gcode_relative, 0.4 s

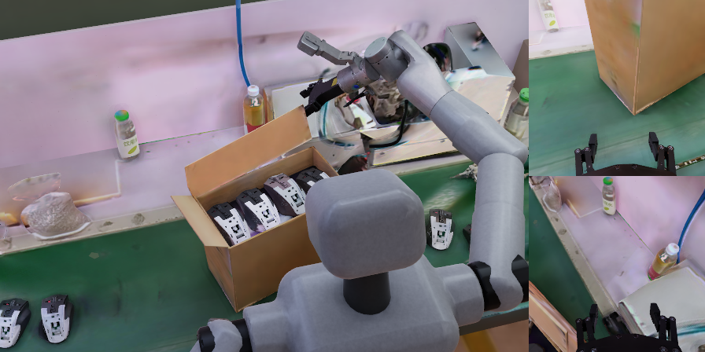R 643 -87 296, 37 61 -70, 86 -52 0, 70. L 228 205 43, 89 -24 -38, -26 -97 0, 70. Camera -497 292 1440, 63 -16 -76, -24 -97 0

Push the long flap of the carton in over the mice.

T1 G91 G1 X-15.5 Y-1.7 Z11.7 A-0.1 B-0.1 C0.5 S70.0
